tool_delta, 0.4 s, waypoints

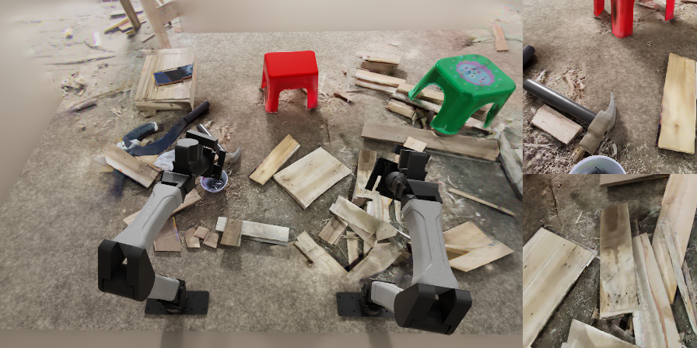R 358 783 453, 9 74 66, 94 16 -31, 73. L -186 791 565, 27 52 81, 93 7 -35, 74. Camera 986, -2 83 55, 100 2 0

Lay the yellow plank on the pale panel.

R472528503490491522500 L472545556482496516500
